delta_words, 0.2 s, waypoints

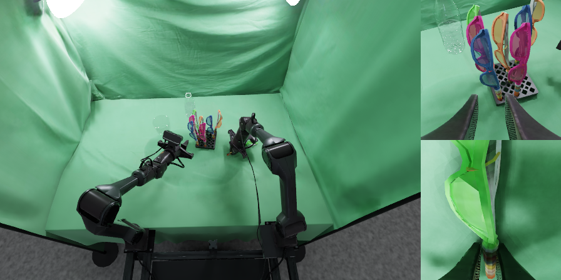R 100 1012 562, -23 97 -10, 41 1 -91, 10. L -135 868 533, 37 47 80, 91 1 -42, 28. Camera 1026, -1 85 53, 100 2 0

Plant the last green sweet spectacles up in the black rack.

R left 1 up 12 near 1 tipaway 7 ccw 4 tipleft 3 close 10 L up 5 away 2 ccw 1 open 1
